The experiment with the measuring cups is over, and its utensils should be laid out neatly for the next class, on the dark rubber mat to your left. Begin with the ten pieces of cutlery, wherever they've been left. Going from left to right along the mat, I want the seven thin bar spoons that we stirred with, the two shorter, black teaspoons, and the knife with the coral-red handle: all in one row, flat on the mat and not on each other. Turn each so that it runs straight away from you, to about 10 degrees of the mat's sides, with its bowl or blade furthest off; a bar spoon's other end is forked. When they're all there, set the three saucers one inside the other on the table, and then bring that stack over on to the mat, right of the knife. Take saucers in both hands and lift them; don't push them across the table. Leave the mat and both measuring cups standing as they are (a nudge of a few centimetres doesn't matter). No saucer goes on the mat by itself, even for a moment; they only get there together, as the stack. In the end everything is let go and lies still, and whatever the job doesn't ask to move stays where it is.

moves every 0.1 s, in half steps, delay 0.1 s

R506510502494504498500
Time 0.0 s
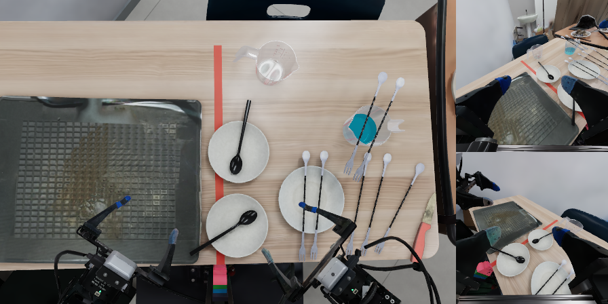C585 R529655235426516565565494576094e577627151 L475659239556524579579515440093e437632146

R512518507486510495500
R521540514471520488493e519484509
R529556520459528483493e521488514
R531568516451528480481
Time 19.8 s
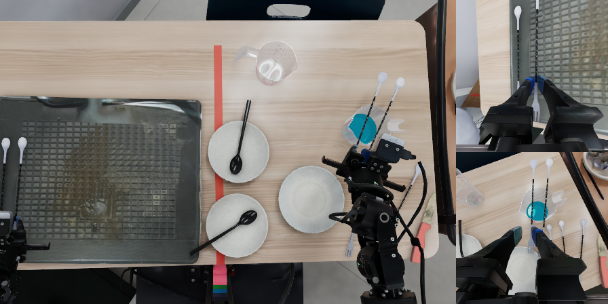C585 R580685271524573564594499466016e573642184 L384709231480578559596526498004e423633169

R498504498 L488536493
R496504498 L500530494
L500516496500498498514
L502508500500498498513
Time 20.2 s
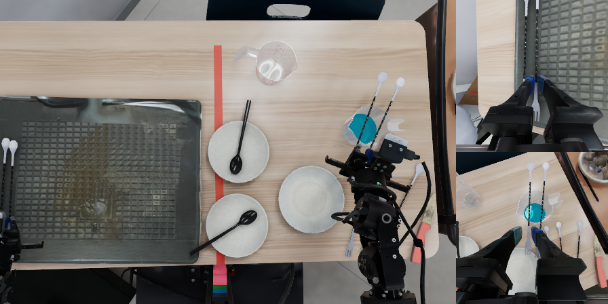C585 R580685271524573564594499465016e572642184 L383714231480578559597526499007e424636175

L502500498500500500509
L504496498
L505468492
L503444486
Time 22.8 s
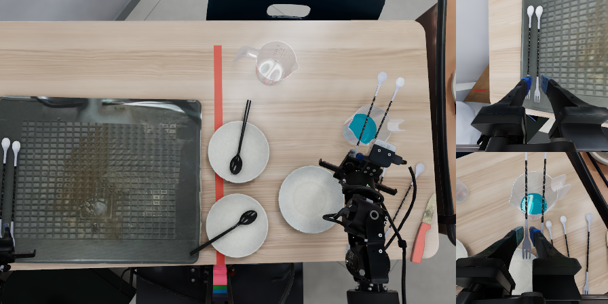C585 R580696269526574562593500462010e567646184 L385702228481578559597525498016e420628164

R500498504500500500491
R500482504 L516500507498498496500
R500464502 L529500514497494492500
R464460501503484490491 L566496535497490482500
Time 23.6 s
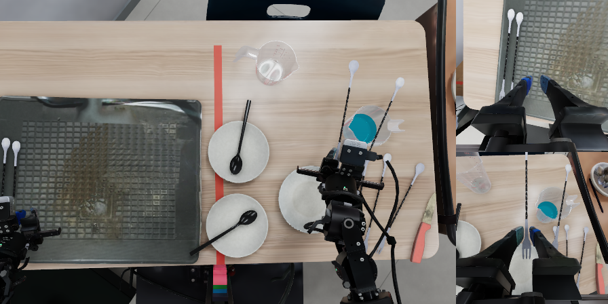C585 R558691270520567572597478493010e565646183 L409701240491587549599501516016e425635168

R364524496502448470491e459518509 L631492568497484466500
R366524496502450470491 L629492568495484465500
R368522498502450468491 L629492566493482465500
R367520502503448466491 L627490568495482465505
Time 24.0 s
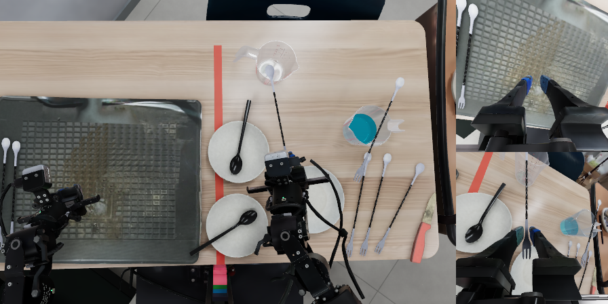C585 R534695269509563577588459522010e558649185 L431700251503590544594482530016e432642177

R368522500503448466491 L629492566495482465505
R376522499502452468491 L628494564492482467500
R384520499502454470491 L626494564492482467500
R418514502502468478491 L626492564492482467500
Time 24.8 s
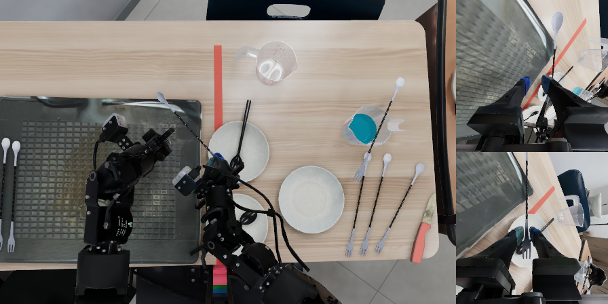C585 R501701269493561579556437554010e545650195 L482697277534585540564448557020e458648202

R500496504 L554496528495492486500
R500498504 L523498514498496494500
R500498504 L506500504
L504498502
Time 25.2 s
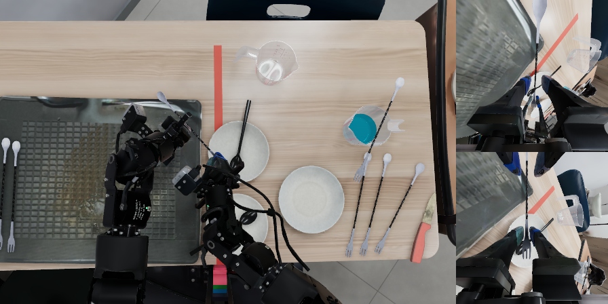C585 R502701269493561579555436554010e545650195 L485696279536585539560447559020e463647206

L504498502
L504498502
L504498502
L504498502
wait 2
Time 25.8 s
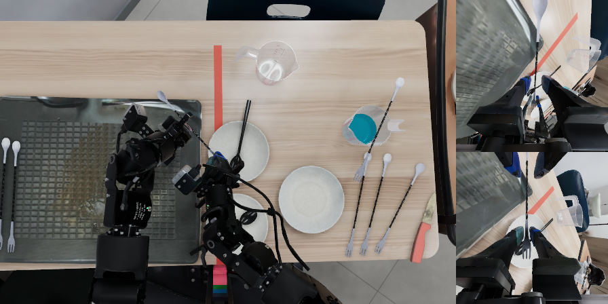C585 R502700269493560579555436554010e545650195 L486696279537584539560446559020e463646206

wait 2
L512514501
L522530502502504500500
L526540502
L519540507
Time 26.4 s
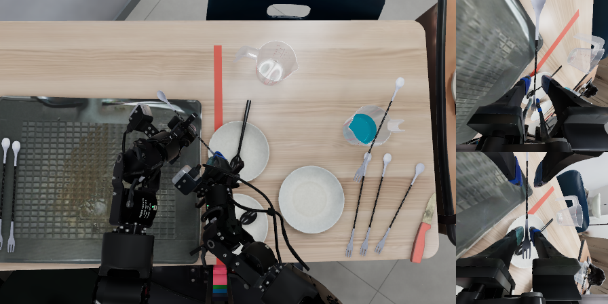C585 R502700269493560579555436554010e545650195 L489702280537584540561446557020e465646208

L512524505498500500479
L506508498498500500479
L500502500500500500492
hold
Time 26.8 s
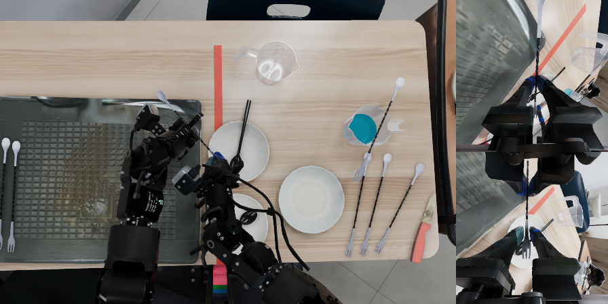C585 R501701269492561579555436554010e545650195 L491704281537584539561446558004e467644210

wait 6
R500498500500500502514
R500498500500500502508
R502502498498500500505
R502504496
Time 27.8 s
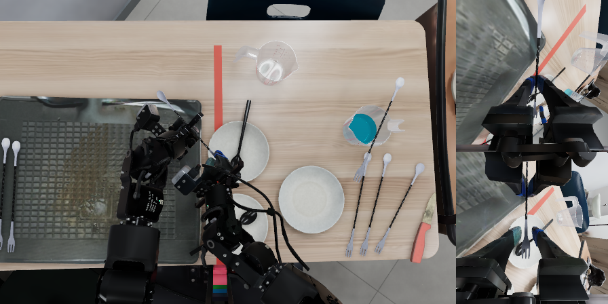C585 R501700269492560579555436554018e545650195 L491704281537584540561446558003e467644210

R500502498
hold
R497490490
R494480479
R524464476501510508500 L483500493498504506497
R556458470499522514500 L465500485497508510497
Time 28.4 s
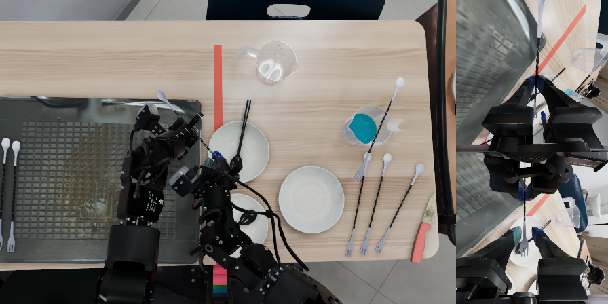C585 R503694266494560580560439551018e549650192 L489703280537585538563447557003e464645209

R597460485498538522500 L422502474494514522497
R612464498498544530500 L389508460490520531497
R628478502498546528500 L369506456491524537497
R628486502498548528500 L369504452491526537497
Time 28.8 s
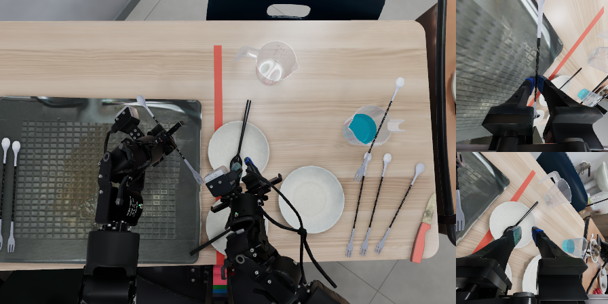C585 R523689265504561579581452533018e558649186 L470704274525592530577463551003e456645207

R628496500498548528500 L369506450489528539497
R630498502500548528500 L367506450487528539497
R632502502498548528500 L367504450487528537497
R632500502498548526500e506498472 L365504450487526537497
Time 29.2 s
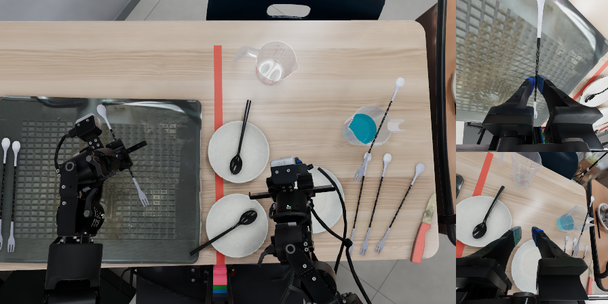C585 R549688266516566574596473503018e564647180 L443705264504598520592489537003e443644202

R632496502498548526500e500500480 L366506448487526539497
R631500498498548530500 L368506446487526539497
R620498499498544526500 L368506446487526537497
R616496499496542522500 L366506448487526537497
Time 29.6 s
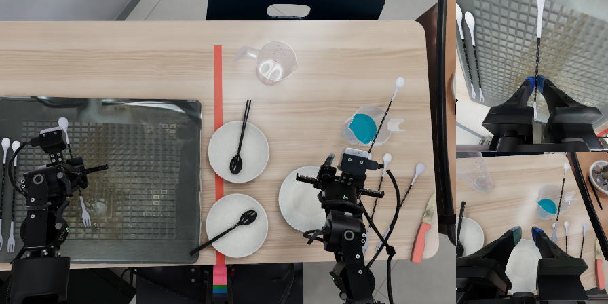C585 R577688266527571565594494468018e566646178 L413705254478597514597520516003e432640197

R584496500497530516500 L366510446485524539497
R556494502499520510500 L372512446485524537497
R524500500500508506500 L415528461490516523497
R510500499 L452542472493508514497
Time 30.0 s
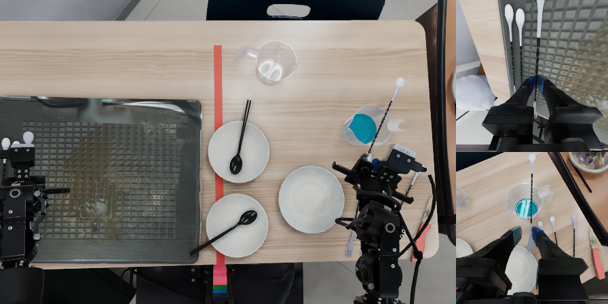C585 R586687266529574561590500457018e567645180 L392708246460591512592540502003e429637196

R506500500 L485540487496504504497
R506500498 L500528496
R506500498 L500514500498500502514
R504500500 L502508500498502502514
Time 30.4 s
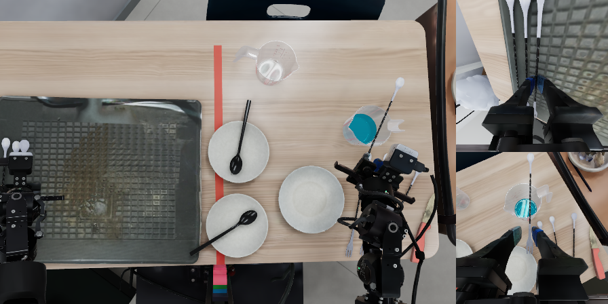C585 R586687266529574561590500457018e567645180 L390714244458590510591542500010e430638198

L504500502500502500510
L502494498
L506466498
L504442494
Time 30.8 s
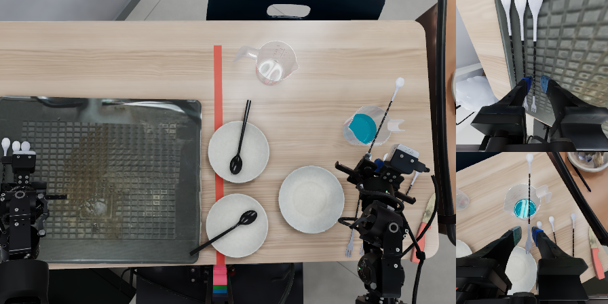C585 R586687266529574561590500457018e568645180 L391712244459591510591541499016e429637196

L504438502
L508448503
L506472500
L500490500
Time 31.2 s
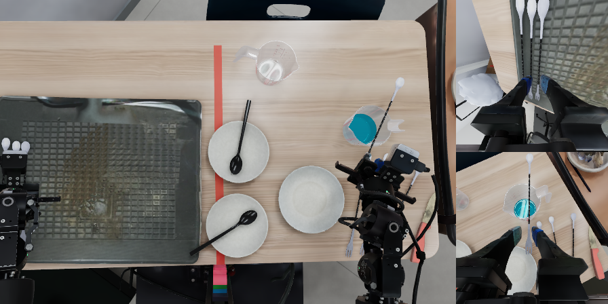C585 R586687266529574561590500457018e568645180 L392701245459590511591542499016e425635191

hold
L498500496
hold
hold
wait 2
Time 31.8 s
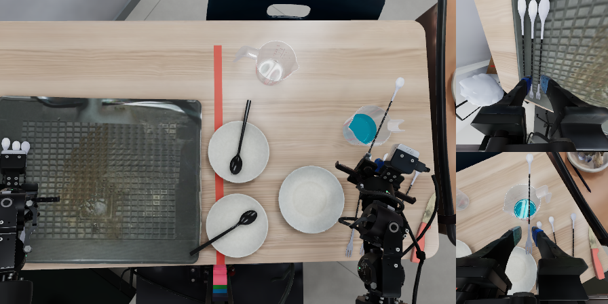C585 R586687266529574561590500457018e567645180 L392701244459590511591542499016e424635191

hold
R500510498
R502520498
R500536498
R498548498
R490544497
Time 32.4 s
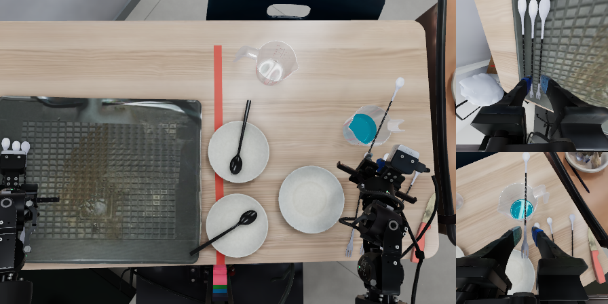C585 R588693266530573561590499457018e567646181 L392701244458590511591542499016e424635190

R492536495
R492518499500500502482
R492510497498500502482
R492504499500500502492
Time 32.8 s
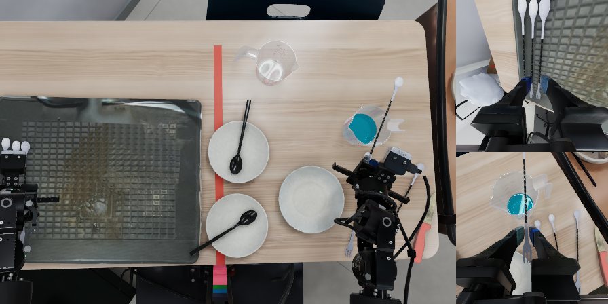C585 R588696266530573561590499457009e565646181 L392701244458590511591542499016e424635190

R492504499500500502492
R494504500500500502492
R494488500
R494472500
R462462497501486488492 L518500503500496494500
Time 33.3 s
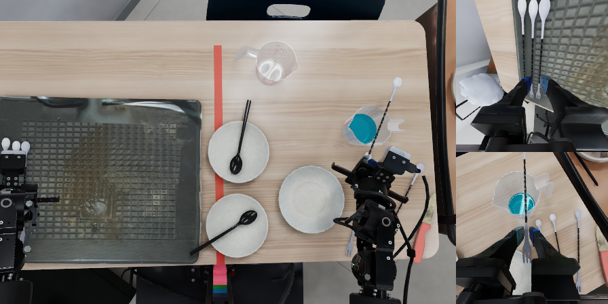C585 R586694266528574561590501457008e565646180 L392701244459590511591542499016e425635190

R432460493504472476492 L533498509503490486500
R393486486502458470492 L575496522512482471500
R377504485503452464492 L608496528517474459500
R367516484503448464492 L630494534518470453500
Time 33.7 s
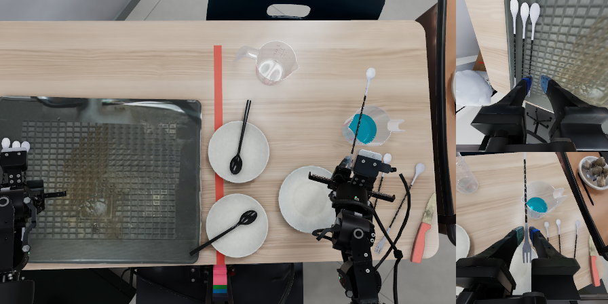C585 R569689265528566570596480481008e565647177 L404700247474596512596524515016e427637190

R363518484503448464492 L634494534518468449500
R367518484503450464492 L638492536520468449500
R365518484503450464492e460516503 L634492532518466449500
R369516486503450464492e453516507 L638490532520468447506
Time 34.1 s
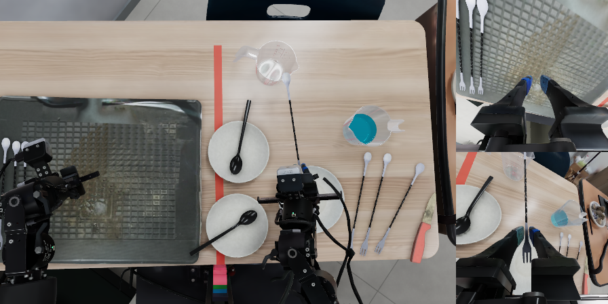C585 R538693262515557581585451519008e559649177 L435699254509597524589482542017e436644189

R367516486503450464492 L636490532520466449506
R369516486503450462492 L634490534518466449505
R369518486503450464492 L634488534518466449500e577532488
R375514489503452466492 L626490532518466451500
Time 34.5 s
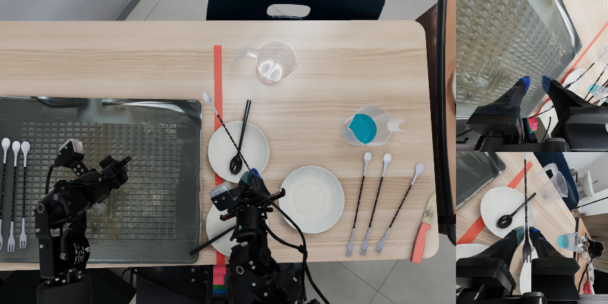C585 R515696260502554584562433541008e551651180 L458697261531587539567451555023e447650188

R384514489503456466492 L622492527518470453500
R416508494504468476492 L587494519513478467500
R446506496503480484492 L557494512508486479500
R478502500501492492492 L523496510505492490500
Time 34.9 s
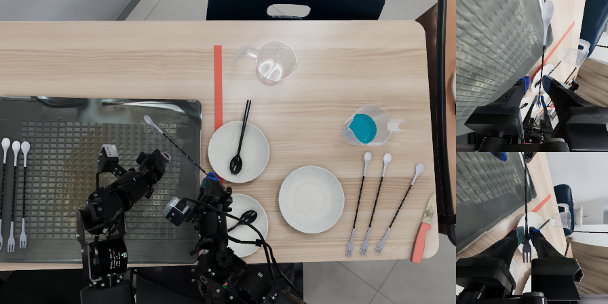C585 R497698258492553584538423552008e544652185 L477695265543573552543432559023e460653185

R490498499 L510498505
R498496502
hold
L504500500
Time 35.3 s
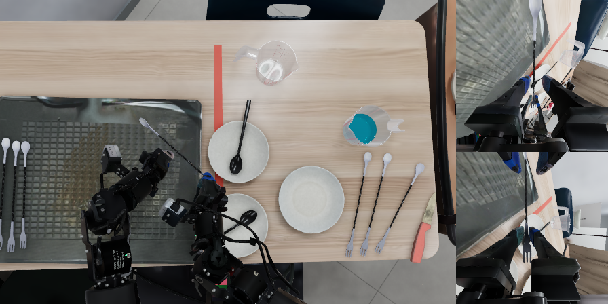C585 R496698258491554584536423553008e543652185 L478695265544572554541431559023e461653185

hold
hold
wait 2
L510516505
L517530509
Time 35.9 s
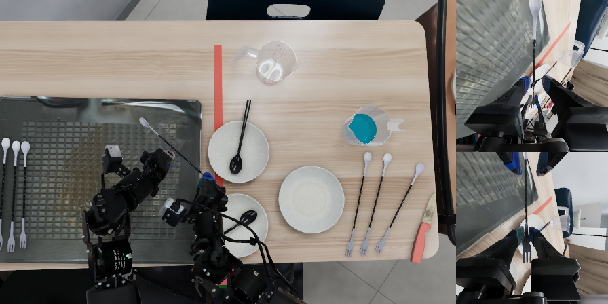C585 R496698258491554584536423553008e543652185 L479697266543572554541430559023e463653186

L525538512
L525532520
L517518511498502500477e495498518
L508506503498502500477e489498507
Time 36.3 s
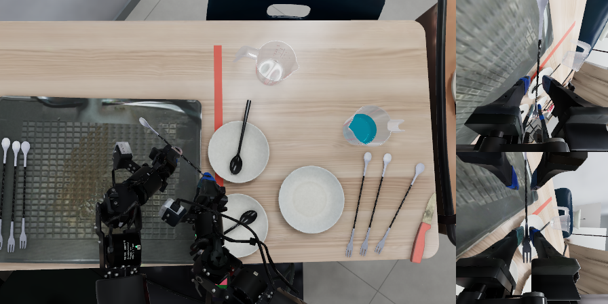C585 R496698258491554584536423553008e543652185 L483702268545571554540430560010e464653188

L498502500500502502490
L496500502
L496500502
L496500502
L496500502
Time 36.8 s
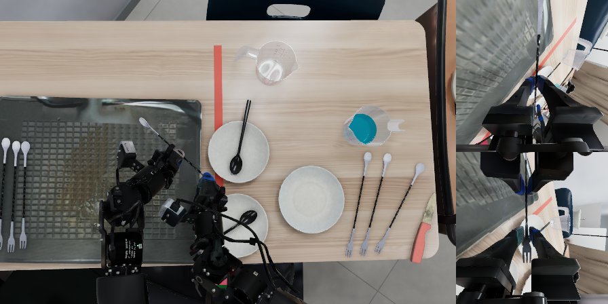C585 R496698258491554584536423553008e543652185 L483702268545571554540430559004e463653189

L496500502
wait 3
R500500500500500500514
R502500500500500500509
R500500500500500500506
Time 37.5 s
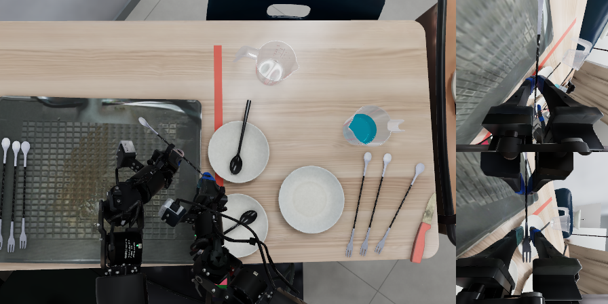C585 R496698258491554584536423553018e543652185 L482702268544572554541431559004e463653189

R500502498 L506498498
L506498498
L506498500
R497490488 L504500500
R492480475
R518458477491514509500
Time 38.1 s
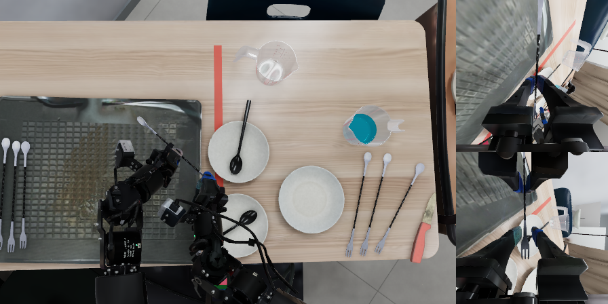C585 R494695257491553585537423552017e544652184 L482702268544572554541430559004e463653189

R554448482481532517500
R594452501476544522500 L484502493498504506497
R611464512472548528500e540494495 L467502489495510512497e458498501
R631490514474548524500e548492496 L425504480492520525497e428492503
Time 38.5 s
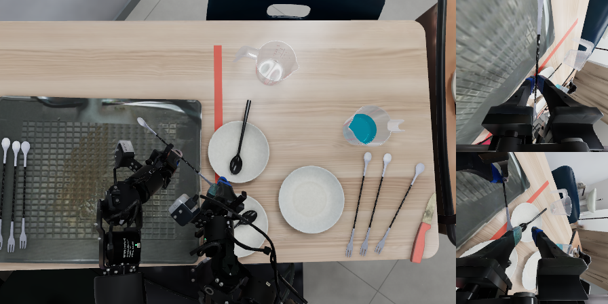C585 R511687255505567574562440551017e549651181 L480703267543574551544433560004e459652189

R629506512480542523500 L394506472489530537497
R632522506483538519500 L374504470489534541497
R631534498483534519500 L370504468489538543497
R631540496483534519500 L366506468487538545497
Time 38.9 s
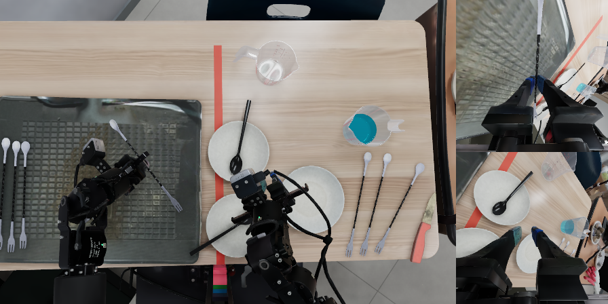C585 R536691257511578562583458538017e558649179 L456704260531588535574454550004e444648190

R633542496483536517500 L366506464485536543497
R633542494481538519500 L368506464487536543497
R633542494480540521500 L366508464487538543497
R637538496480544523500 L368508462485538543497
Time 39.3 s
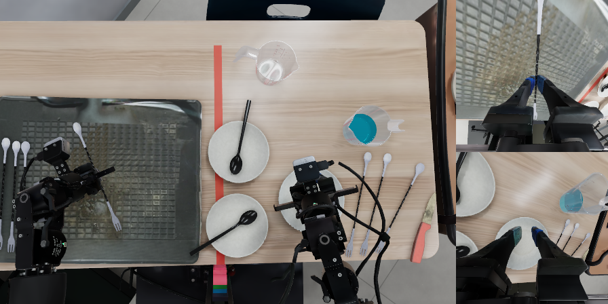C585 R561700256513587547595476519017e565647179 L429706253510597521594484529004e432641192

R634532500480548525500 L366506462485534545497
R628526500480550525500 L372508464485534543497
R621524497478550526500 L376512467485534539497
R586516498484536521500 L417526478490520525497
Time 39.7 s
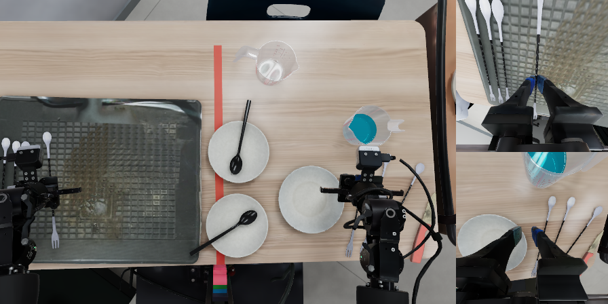C585 R588707255508596528599496485017e569644188 L401708245481598511598519502004e427636194

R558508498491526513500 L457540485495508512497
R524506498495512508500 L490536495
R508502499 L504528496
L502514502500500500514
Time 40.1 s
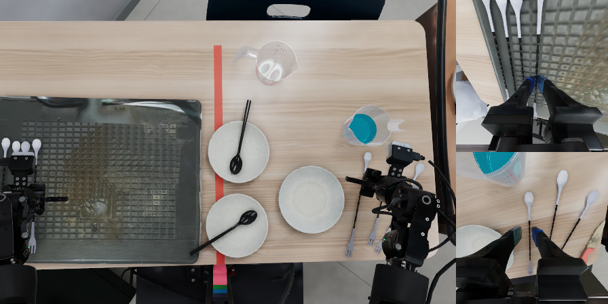C585 R593708255506597525597499478017e570642194 L397714244478597510598522500005e428636197

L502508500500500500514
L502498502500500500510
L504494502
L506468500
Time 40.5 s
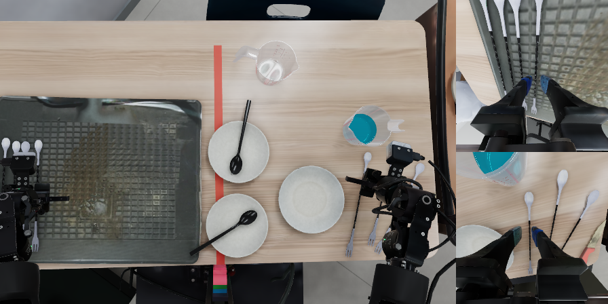C585 R593708255506597525597499478017e570642194 L397714244478597510598522499016e427636196

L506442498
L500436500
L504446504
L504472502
